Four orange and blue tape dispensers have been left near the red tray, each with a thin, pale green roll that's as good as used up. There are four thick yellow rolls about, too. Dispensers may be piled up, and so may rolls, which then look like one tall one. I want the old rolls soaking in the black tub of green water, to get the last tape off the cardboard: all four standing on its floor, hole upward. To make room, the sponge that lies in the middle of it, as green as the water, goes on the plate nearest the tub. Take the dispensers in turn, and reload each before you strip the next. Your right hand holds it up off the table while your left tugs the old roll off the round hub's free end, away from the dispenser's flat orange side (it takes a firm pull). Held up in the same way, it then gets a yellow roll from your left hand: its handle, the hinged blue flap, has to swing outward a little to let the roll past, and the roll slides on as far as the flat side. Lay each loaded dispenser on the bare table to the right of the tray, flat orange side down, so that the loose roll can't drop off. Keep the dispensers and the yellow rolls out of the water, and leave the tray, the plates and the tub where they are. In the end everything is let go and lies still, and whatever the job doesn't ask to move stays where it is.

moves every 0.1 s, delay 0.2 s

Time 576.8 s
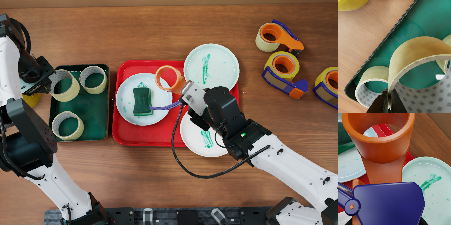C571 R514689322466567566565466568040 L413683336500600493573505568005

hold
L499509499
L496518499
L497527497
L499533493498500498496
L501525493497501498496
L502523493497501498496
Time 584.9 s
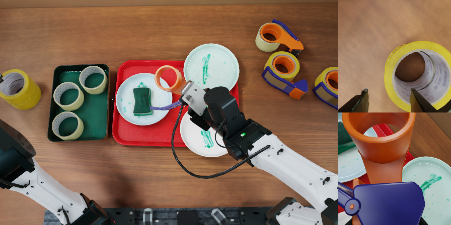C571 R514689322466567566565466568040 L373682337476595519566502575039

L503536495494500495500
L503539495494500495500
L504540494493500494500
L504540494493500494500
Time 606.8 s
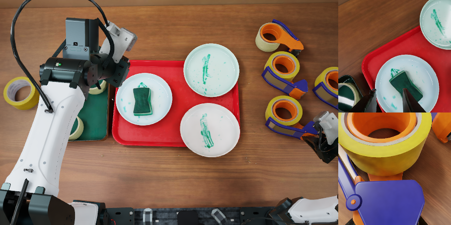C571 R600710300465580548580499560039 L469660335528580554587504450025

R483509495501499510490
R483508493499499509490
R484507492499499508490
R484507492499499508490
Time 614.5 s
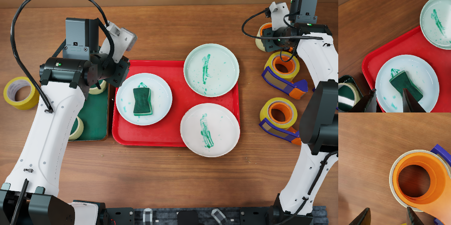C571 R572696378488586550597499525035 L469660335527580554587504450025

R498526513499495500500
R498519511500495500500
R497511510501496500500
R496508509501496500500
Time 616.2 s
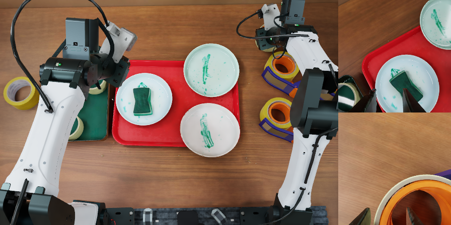C571 R572711389488585551596498528035 L469660335527580554587504450025

R497502499
R498502499500499500466
R499501499500499500466
R499503497499500500483
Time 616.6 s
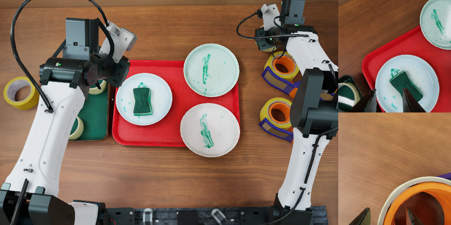C571 R572710389486585551596498529026 L469660335527580554587504450025

R499503497499500500482
R500503497498500500482
R500503497
R500503497
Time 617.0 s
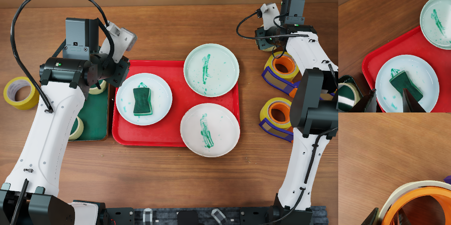C571 R571710389486585551595497530019 L469660335527580554587504450025

R500502498
R500502498
R500502498
hold
R500489499 L504499501505506499490
R500478499 L508498502510511497490
R501466502 L511499499513517496495
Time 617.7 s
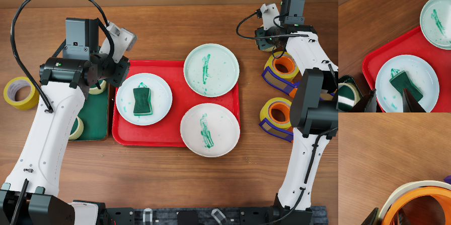C571 R571710389486585550595498530019 L469660336528579555587504450023

R501454507504501500490 L514497495514520495500
R502443512508501499490 L517495494515522495500
R502435515510501499490 L519495493515523495500
R501431514510501500490 L519496493515524495500
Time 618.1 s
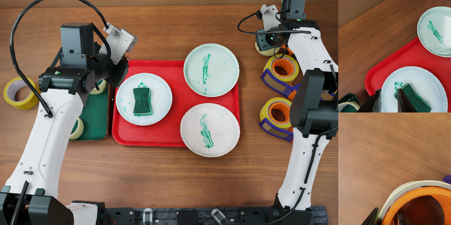C571 R571708385485589542595502531018 L469661338537569562581509442016

R500426514511501501490 L519496493515524495500
R493425508510502506490 L518495492514523495500
R487426501509502511490 L518496492514523495500
R486432500508502511490 L516498492511519496500
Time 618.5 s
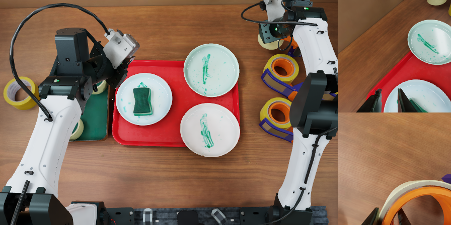C571 R570698385484590541595503530018 L472661339552556564569516429016

R482426498509502515490 L515500492510518496500
R479420496510503517490 L515503493510519496500
R483429498510502514490 L512505494506515497500
R487434501511502511490 L510509494503512497500
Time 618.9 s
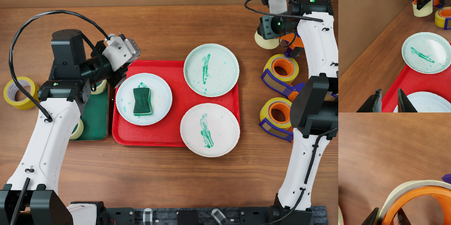C571 R566690381474590536595517528018 L474658339565544562557526422016

R483434497509502514490 L511507495506514497500
R477432489506503518490 L512507496509517496500
R480432492508503516490 L511509495506515496500
R477428489508503519490 L512509494507517496500
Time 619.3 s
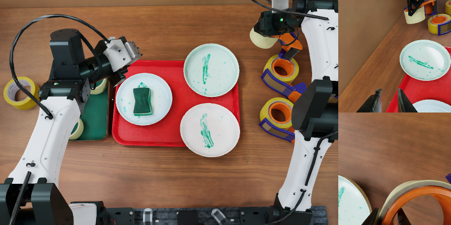C571 R561683378463586534592530524018 L475658340572537558549532419016

R473430484506502521490 L513506494510518495500
R478443485505502518490 L511506494508516496500
R475448481502502520490 L512507493507517496500
R472451478501502522490 L513506494510519495500
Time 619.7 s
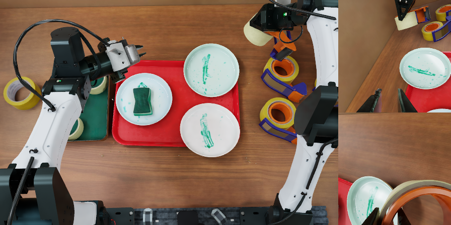C571 R555671375449578536586546521018 L477658341581528552539540417016

R468449475500502526490 L514503495513521495500
R465446472500502528490 L514501495514522494500
R464447470499502529490 L513496496516523494500
R464450469498502529490 L513492496517523494500
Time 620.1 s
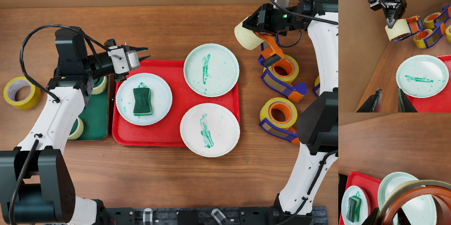C571 R547665370435568534575564516018 L480661341589520541528547416016

R465455468496501530490 L510493495513517495500
R466459466495501530490 L507494495509512496500
R466463465493501530490 L505496495504508498500
R467466463491501530490 L504498497502506498500
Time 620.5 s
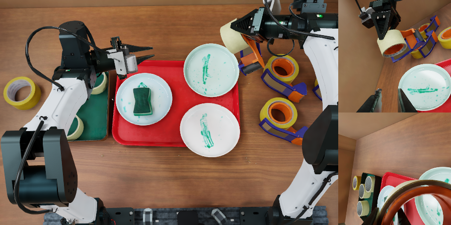C571 R538657363420550535556582513018 L482661343596511528517558420016

R467470462490500530490 L504499499502504499500
R469475461488500530490 L504500499501504499500
R472481463485500529490 L503501499500503499500
R476486466483500526490 L503500499
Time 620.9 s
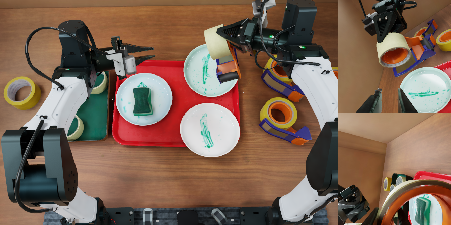C571 R528653356410526536532594512018 L482660342597509525515560421016

R482488473484500521490
R487489479487500517490
R491487484491501514490
R494489488493502511490
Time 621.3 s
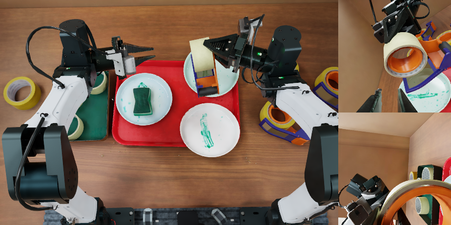C571 R520653348406507533508600503018 L482660342597508523514559421016

R496492491494503509490
R497493494496503508490
R498494496498504508490
R498496497498504507490
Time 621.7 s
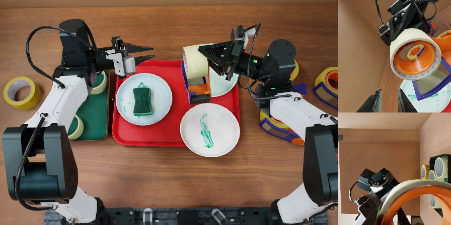C571 R517653343405499531497600496018 L482660342597508523514560421016

R498499498496504507490
R500497500498504505490
R502494501499504503490
R503492502501504502490
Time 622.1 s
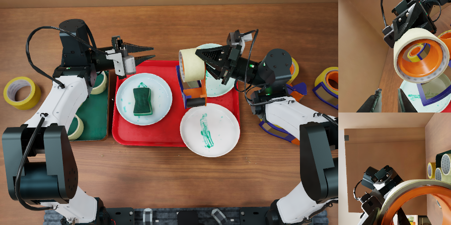C571 R515653341405494531492599494018 L482660342597508523514560421016

R503491502502504502490
R503491502502504502490
R503491502502504502490
R503492501502503502490
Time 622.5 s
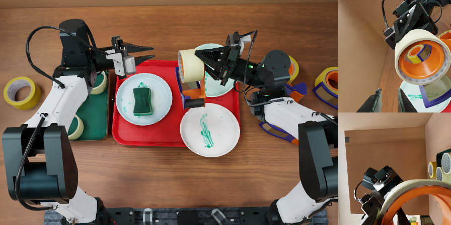C571 R515654342405494532491599492018 L482660342597508523514560421016

R502492500502502501490
R501493499
R501494499
R501494498
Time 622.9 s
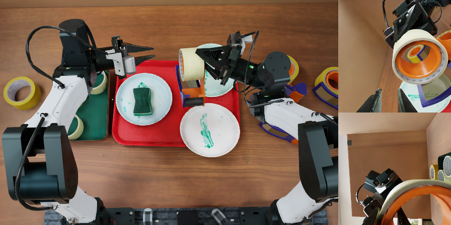C571 R516653342406492534489599492018 L482660342597508523514560421016

R500494498
R500496498
R500498499
hold
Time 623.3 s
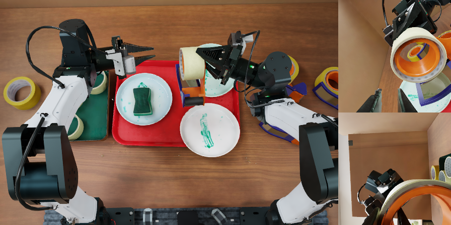C571 R516652342406492534489599494018 L482660342597508523514560421016

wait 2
L510502504499503499500
L521503508498505498500
L529506508496506498500
L529506505494505498500
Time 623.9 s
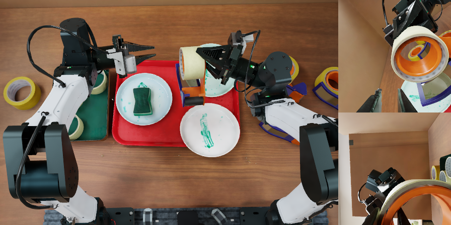C571 R516652342406492534489599494018 L484660344597507522513561422016

L520504504494503499500
L516502504495501499500
L514501504497500500500
L513502503497499500500
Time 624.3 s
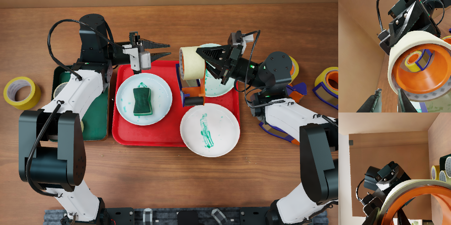C571 R516652342406492534489599494018 L493662345599506515509560420016

L511503503
L509503503
L508504503497499500500
L508504503
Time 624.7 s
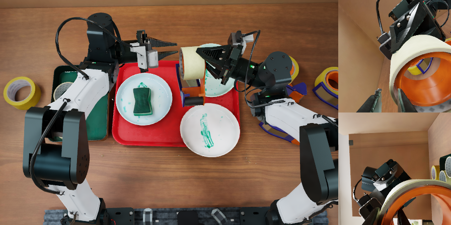C571 R516652342406492534489599494018 L497661346599505514508559420016

L508503503
L507502502
L504501502
L502501502
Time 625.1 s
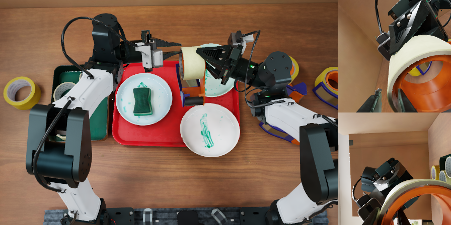C571 R516652342406492534489599494018 L500662346599505514508558419016

L501501502
L501502501
hold
hold
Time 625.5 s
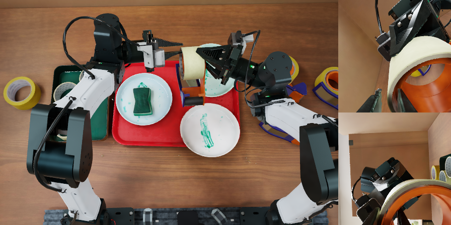C571 R516652342406492534489599494018 L500662346599505514509558419016

hold
hold
L500501500499500501484
L500501500499500500484
L500500500501500500495
